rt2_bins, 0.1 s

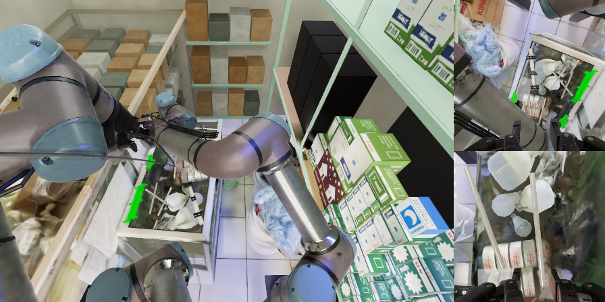R 645 196 45, 0 0 -100, 4 100 0, 36. L 279 172 483, 37 -13 -92, -24 94 -24, 36. Camera -110 -31 894, 66 -2 -75, -2 -100 1

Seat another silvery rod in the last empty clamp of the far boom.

0 128 128 128 127 128 129 151 128 128 128 128 128 128 150
